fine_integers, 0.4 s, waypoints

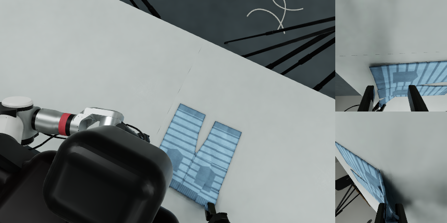R 113 -281 42, 61 32 -73, -76 -1 -65, 12. L 175 26 89, 2 -18 -98, 100 -1 2, 44. Camera 156 -86 1131, 19 10 -98, 45 -89 0
11290,-28069,4167,-18122,15941,-3492,1197,17457,2596,8876,21284,21113,-1729,4362

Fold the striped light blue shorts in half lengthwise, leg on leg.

10656,-28089,3676,-18116,15988,-3475,0,17220,3740,9014,21253,21246,-1779,4360
